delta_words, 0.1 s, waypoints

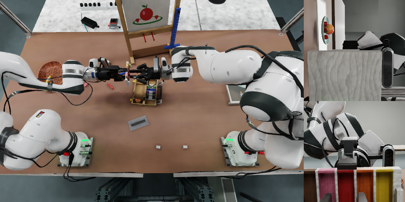R -131 676 436, -100 1 -2, -2 0 100, 32. L -154 677 438, 100 0 1, 0 -100 0, 73. Camera 928, -1 93 36, 100 1 0

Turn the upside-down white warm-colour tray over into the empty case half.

R left 5 away 1 tipaway 0 open 1 L right 0 tipaway 0 close 41
